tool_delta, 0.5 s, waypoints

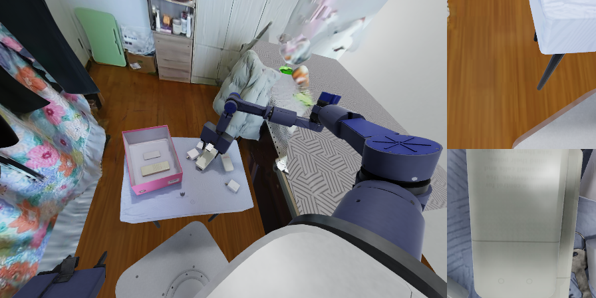R 100 665 435, -11 98 -15, -85 -1 52, 74. L -250 629 -16, -6 77 63, 99 -1 10, 82. Base. Head -40 62. Camera 745, 21 80 56, 97 -25 0

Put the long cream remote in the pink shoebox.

R495499540500500500501 L500500500500500500500 B500500500 E500500
